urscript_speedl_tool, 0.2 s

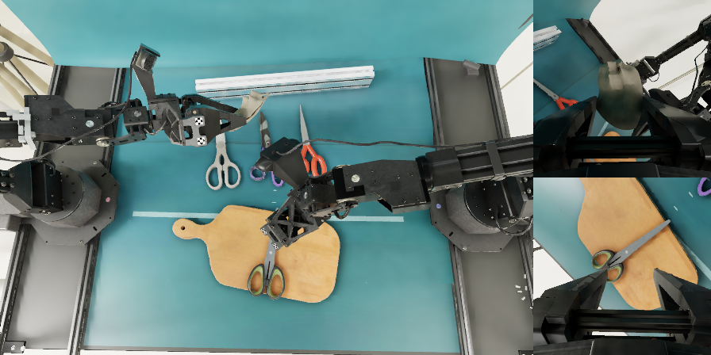R 31 643 104, -37 93 -9, 71 34 62, 54. L -58 521 269, 96 20 21, 29 -71 -64, 54. Camera 806, -1 96 29, 100 1 0

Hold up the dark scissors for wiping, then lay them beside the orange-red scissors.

speedl(in_tool([-0.042, -0.039, 0.077, -0.22, -0.14, 0.66]), a=5) # right
rq_move(60) # right
speedl(in_tool([0.072, 0.015, 0.047, -0.24, 0.19, -0.61]), a=5) # left
rq_move(208) # left
